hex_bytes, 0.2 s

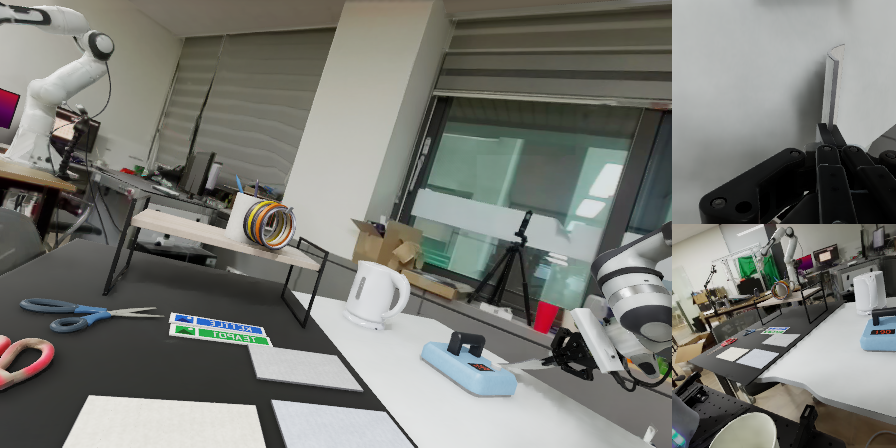R 625 175 850, -30 70 65, -27 -72 64, 3. Camera 264, 0 0 100, 95 -30 0

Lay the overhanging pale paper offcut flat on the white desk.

7FC78284E80A7F67FFFED
